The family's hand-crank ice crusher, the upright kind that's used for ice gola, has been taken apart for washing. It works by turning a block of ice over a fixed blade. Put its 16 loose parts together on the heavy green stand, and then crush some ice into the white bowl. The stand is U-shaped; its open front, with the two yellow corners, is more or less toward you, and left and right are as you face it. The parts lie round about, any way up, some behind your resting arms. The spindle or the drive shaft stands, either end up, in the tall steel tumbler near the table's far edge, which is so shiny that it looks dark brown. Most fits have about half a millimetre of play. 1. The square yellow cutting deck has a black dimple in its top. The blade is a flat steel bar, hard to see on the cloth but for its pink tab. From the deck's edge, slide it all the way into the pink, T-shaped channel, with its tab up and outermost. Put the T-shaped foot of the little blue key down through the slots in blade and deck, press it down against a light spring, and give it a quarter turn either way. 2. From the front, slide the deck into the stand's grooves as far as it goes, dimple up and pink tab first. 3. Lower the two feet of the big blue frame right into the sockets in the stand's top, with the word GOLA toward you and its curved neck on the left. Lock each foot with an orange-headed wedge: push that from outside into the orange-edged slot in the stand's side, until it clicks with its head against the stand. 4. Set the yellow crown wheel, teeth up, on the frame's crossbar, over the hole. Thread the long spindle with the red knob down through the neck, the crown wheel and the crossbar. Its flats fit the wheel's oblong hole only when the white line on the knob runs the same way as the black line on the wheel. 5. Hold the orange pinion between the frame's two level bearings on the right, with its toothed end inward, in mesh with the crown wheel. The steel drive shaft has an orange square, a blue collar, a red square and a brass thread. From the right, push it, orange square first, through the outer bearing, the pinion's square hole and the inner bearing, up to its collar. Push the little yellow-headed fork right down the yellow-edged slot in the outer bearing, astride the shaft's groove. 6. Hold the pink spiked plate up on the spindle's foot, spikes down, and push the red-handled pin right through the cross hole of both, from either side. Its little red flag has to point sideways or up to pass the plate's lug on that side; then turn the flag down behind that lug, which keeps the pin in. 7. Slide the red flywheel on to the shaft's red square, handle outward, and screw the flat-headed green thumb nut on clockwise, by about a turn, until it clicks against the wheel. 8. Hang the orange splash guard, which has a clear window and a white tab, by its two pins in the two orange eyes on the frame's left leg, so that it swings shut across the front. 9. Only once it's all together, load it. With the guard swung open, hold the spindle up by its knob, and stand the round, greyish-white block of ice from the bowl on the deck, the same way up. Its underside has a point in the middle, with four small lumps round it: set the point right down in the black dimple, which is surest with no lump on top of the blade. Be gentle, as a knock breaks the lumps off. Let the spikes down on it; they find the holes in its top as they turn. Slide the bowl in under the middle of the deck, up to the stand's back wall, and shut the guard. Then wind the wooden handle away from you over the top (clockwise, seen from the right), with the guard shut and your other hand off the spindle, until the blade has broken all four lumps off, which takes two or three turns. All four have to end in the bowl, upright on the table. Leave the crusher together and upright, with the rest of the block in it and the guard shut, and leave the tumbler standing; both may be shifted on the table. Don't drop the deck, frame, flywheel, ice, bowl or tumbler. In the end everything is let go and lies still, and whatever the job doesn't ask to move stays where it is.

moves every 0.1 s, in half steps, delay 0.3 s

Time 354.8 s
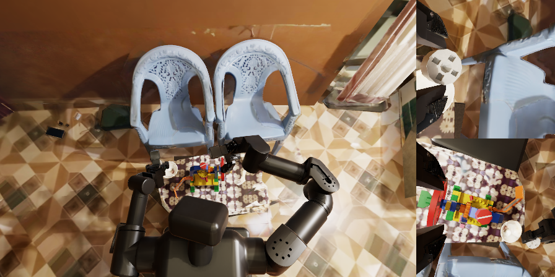C565 R507770342467594497471493595056e595705299 L417819360477580556597512523059e411763248

R446506504506490470500 L511468472505502498490
R465504507504494480500 L523472471505502498490
R486502507502498490500 L547478459506504496490
R496500505 L564480449506504496490
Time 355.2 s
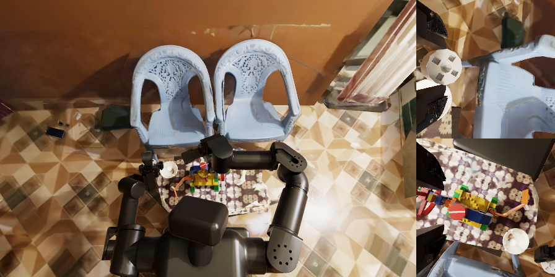C565 R490770342494600499458499591056e570698314 L413809356479577560597510521059e406761242

R503500503 L588482434506504496490
L602482425507504494490
L613482421507506494490
L611482418507504494490
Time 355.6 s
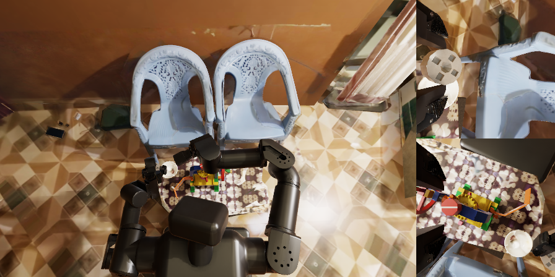C565 R488770342498600499457500590056e562696316 L421805348481575563598509519059e408761234

L613480419505504493490
L611482418505506493490e506480444
L600492435507506494490e497482460
L589504446504506495490
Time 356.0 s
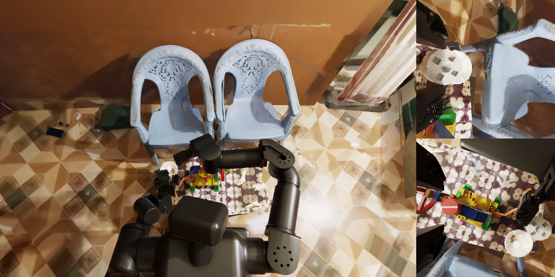C565 R489770343498600499457500590056e562696316 L441801333484572567598506517059e413760220

L581518460503504497490
L578526467504504495490
L579538476504504495490
L578546484504504495490e518510509
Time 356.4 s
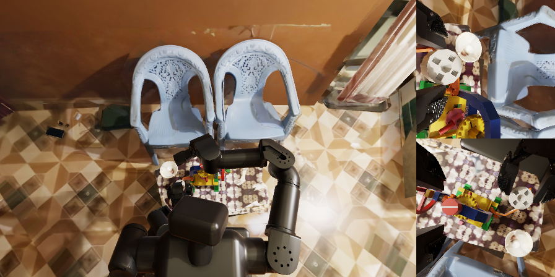C565 R489770343498600499457500590056e562696316 L459800322488570571599503515059e415757212

L584560496506504496490e525516523
L588570502508504497490
L583570504506504496490
L573560506504504495490
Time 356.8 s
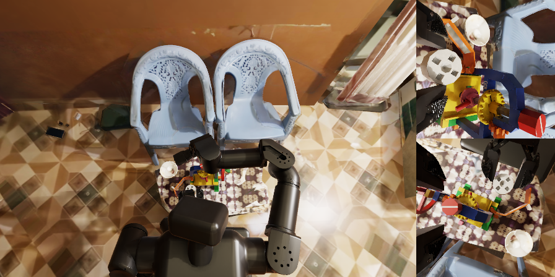C565 R489770343498600500457500590056e562696316 L473809318491567573599501512059e418758212

L544532514e518516535
L523510514e499512534
L507496520
L502496516
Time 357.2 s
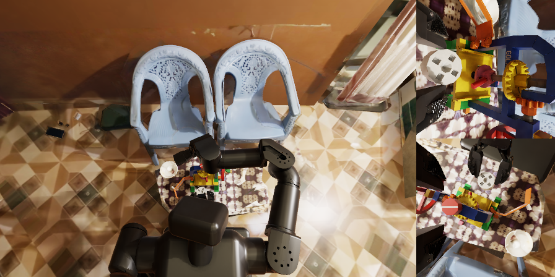C565 R489770343498600500457500590056e562696316 L487823318494565576600499509059e425761217

L502496512
L501496507e492504514
L503496503e493502512
L500496504
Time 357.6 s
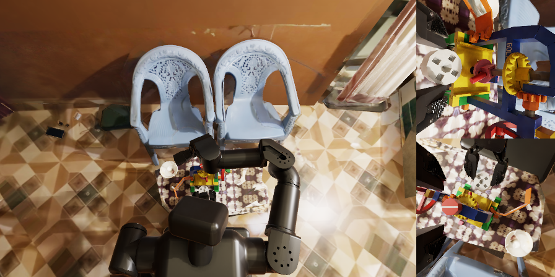C565 R489770343498600500457500590056e562696316 L489824320494565576600498509059e425763221

L501496503
hold
hold
hold
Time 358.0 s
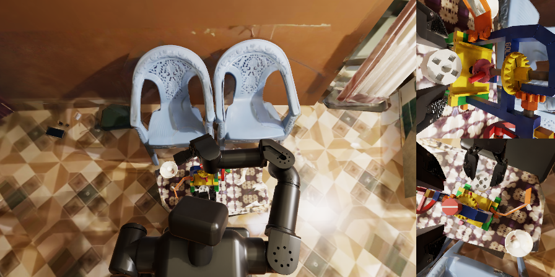C565 R489770343498600500457500590056e562696316 L489823321494565576600498509059e425763223

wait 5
R501514498
R501528498
R502540496
R500544496
R500536496
R498526495
R498514499
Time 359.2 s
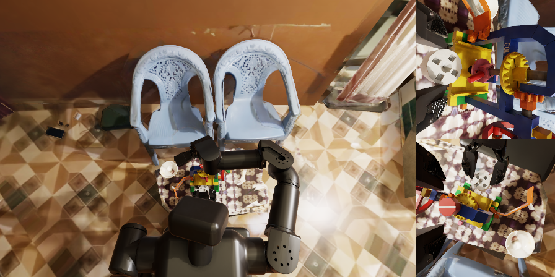C565 R489775343498600500457499590056e562698316 L489823321494565576600498509059e425763223

R499510497
R498506499501500498460
R499504497501500498460
R498502499500500500460
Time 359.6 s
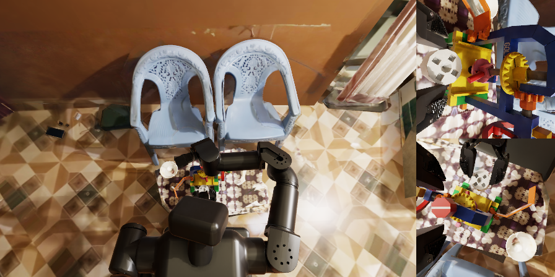C565 R489780342499600500457500590056e562701315 L489823321494565576600498509059e425763223

R500500500500500500470
R500500500500500500470
R500500500500500500469
hold
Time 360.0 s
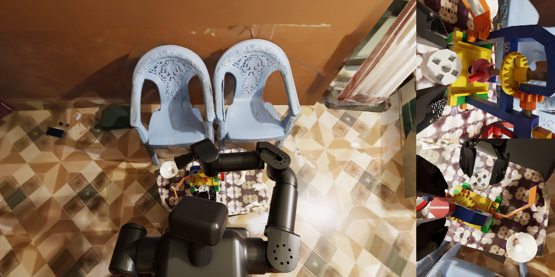C565 R489780342499600500457500590032e561701315 L489823321494565576600498509059e425763223

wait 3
R500498500500486500490
R500494500500474500490
R502490501502460501490
R500486500502452501490
R502484501502448501490
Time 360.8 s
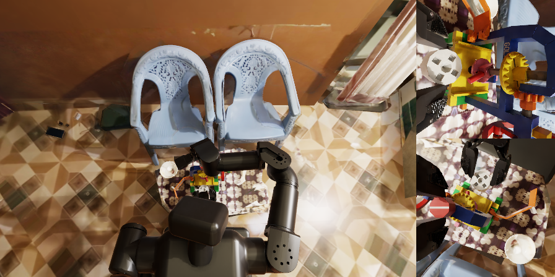C565 R489780342499600500451500587032e562700315 L489823321494565576600498509059e425763223

R501484503502448501490
R501486503500448500490
R500486504500450500490
R500484504502450501490
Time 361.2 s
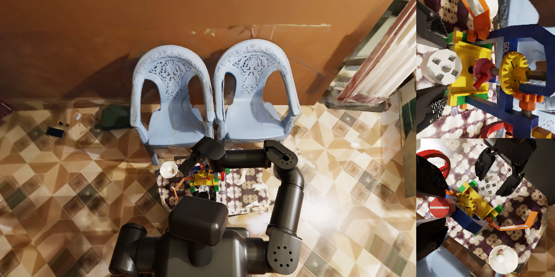C565 R489778342499600500421499562032e567696315 L489823321494565576600498509059e425763223

R500484504502450501490
R500484504502450501490e503500499
R500486504500450500490e497504501
R500486506499450502490
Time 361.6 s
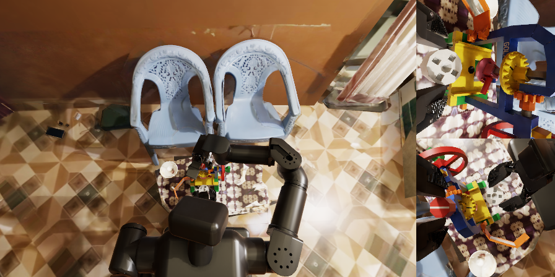C565 R489776342499600500406499533032e569693314 L489823321494565576600498509059e425763223

R500484506500450500490
R500484504502456501490
R500484506502462501490
R500488506502474501490
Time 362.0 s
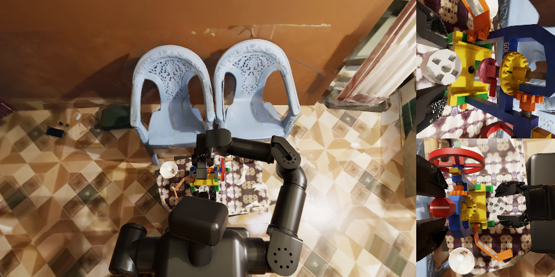C565 R489774342499600499400499496032e568693315 L489823321494565576600498509059e425763223

R500488506502482501490
R500490506502492501490
R498492506
R498494506
